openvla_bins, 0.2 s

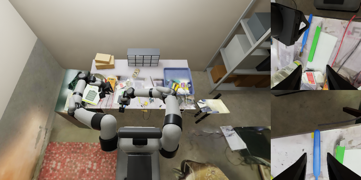R -90 120 1256, 0 47 89, -98 -15 9, 30. L -201 20 1189, 51 53 67, -86 35 38, 37. Camera 1205, -1 -46 -89

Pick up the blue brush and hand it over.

128 133 134 128 128 128 90 128 128 128 128 128 128 109
